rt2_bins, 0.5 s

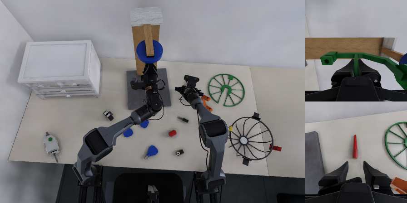R 502 -213 47, 53 -12 -84, -19 -98 2, 41. L 480 28 363, 99 16 1, -1 -1 100, 10. Camera -6 -3 1088, 37 0 -93, 6 -100 2

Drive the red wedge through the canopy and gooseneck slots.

0 139 126 112 127 126 125 147 128 128 128 128 128 128 255
